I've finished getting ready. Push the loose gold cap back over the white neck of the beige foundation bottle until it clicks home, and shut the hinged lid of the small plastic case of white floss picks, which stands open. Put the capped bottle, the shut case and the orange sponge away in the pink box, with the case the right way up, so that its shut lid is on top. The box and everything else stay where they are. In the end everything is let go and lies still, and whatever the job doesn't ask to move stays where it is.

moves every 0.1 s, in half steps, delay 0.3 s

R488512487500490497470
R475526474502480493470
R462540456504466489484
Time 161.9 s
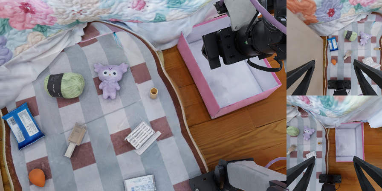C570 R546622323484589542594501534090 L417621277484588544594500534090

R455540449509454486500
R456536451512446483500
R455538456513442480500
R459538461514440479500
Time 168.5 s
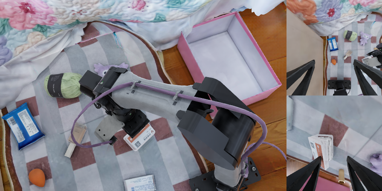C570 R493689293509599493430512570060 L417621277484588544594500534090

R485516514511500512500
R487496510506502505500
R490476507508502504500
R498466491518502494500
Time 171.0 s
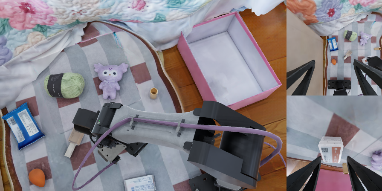C570 R496687286519597518429500571060 L417621277484588544594500534090

R509496498
R516514498498502497520
R522530499498502497520
R520542500499502498511
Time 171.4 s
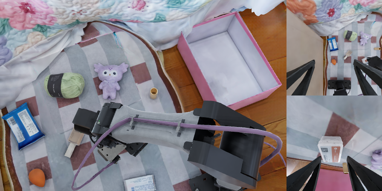C570 R496687286519597518430500571060 L417621277484588544594500534090

R509544506
R497540510
R494538512
R493528508
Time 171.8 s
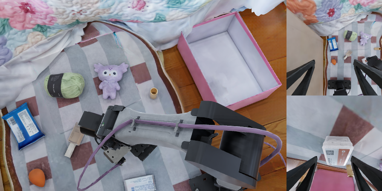C570 R500692285522596517430503572079 L417621277484588544594500534090

R495520506
R495514504
R498512504
R500512503
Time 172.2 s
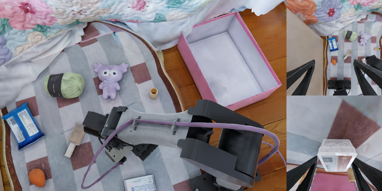C570 R500695286520596518431501572079 L417621277484588544594500534090

R500512503
R501512502
R501512502
R501512502
R501512502
R501512502
R501512502
R501508502
hold
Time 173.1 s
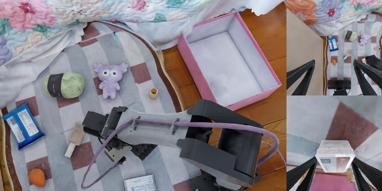C570 R499695286519596518431501572079 L417621277484588544594500534090

hold
hold
R500500500500500500463
R500500500500500500463
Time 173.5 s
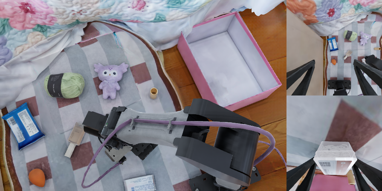C570 R499696287520596518430501572079 L417621277484588544594500534090

R500500500500500500480
R500500500500500500490
R502500499500500500490
R502500499500500500490
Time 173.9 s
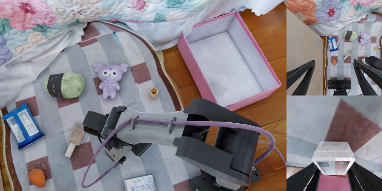C570 R499696287520596518430501572053 L417621277484588544594500534090

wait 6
R503474500499502498490
R503448500499506498490
R516408508499516498490
R524370515501528502490
R549354529502542503490
R575358534501552502490
R603384535498560497490
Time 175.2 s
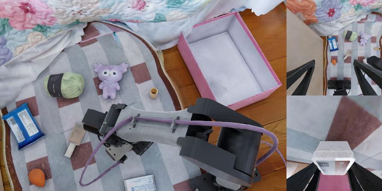C570 R501689288522596517434502575053 L417621277484588544594500534090

R613402535495562496490
R613420535495562496490
R607430537496562498490
R603440538498562501490
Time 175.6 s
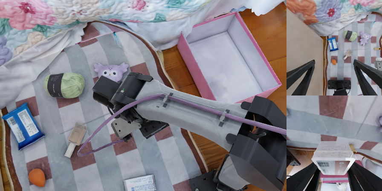C570 R514671297524596512459499591053 L417621277484588544594500534090

R599446539500560503490
R598452542501560504490
R597456543501560504490
R599466546501560504490
